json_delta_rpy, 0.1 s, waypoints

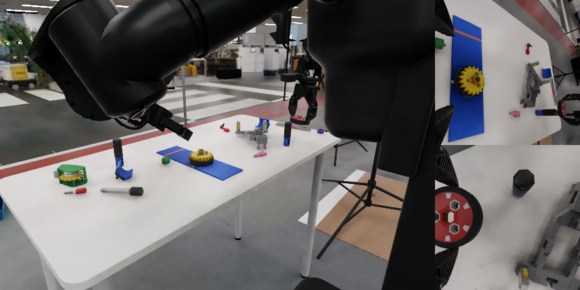R 356 -467 72, 7 6 -100, 93 -36 4, 85. L 438 118 142, 26 -79 -56, -96 -15 -23, 94. Camera -232 644 403, 65 -68 -34, -72 -70 0

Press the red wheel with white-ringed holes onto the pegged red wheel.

{"right": {"position": {"x": 6.9, "y": 25.1, "z": 44.9}, "rotation": {"roll": 2.7, "pitch": -2.6, "yaw": -3.0}, "grip": 0.46}, "left": {"position": {"x": -8.6, "y": -19.7, "z": 14.8}, "rotation": {"roll": 3.4, "pitch": -7.3, "yaw": -0.4}}}
